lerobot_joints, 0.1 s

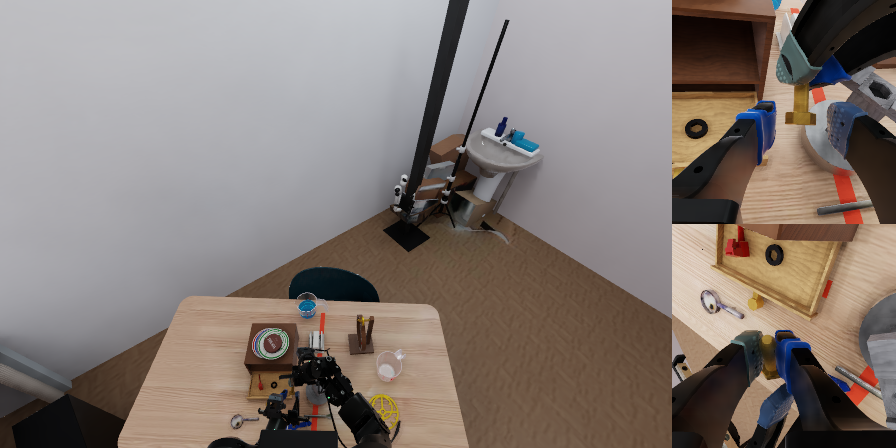R joints 34 10 -45 74 58 -18 -63, 266 74 122, -5 56 -83, 26 -80 -55, 10. L joints 25 -14 22 94 -19 8 -14, 232 78 113, 92 -21 -34, -15 -97 18, 35. Camera -54 -70 1204, 71 1 -71, 2 -100 1
{"right_j1.pos": 33.9, "right_j2.pos": 9.8, "right_j3.pos": -45.2, "right_j4.pos": 74.5, "right_j5.pos": 57.6, "right_j6.pos": -18.3, "right_j7.pos": -63.1, "right_grip.pos": 10, "left_j1.pos": 24.8, "left_j2.pos": -14.1, "left_j3.pos": 21.7, "left_j4.pos": 93.6, "left_j5.pos": -18.7, "left_j6.pos": 7.6, "left_j7.pos": -14.3, "left_grip.pos": 37}

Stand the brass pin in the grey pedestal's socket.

{"right_j1.pos": 33.9, "right_j2.pos": 9.6, "right_j3.pos": -45.1, "right_j4.pos": 74.7, "right_j5.pos": 57.8, "right_j6.pos": -18.3, "right_j7.pos": -63.2, "right_grip.pos": 0, "left_j1.pos": 32.3, "left_j2.pos": -16.5, "left_j3.pos": 21.0, "left_j4.pos": 99.0, "left_j5.pos": -18.4, "left_j6.pos": 8.2, "left_j7.pos": -16.1, "left_grip.pos": 38}
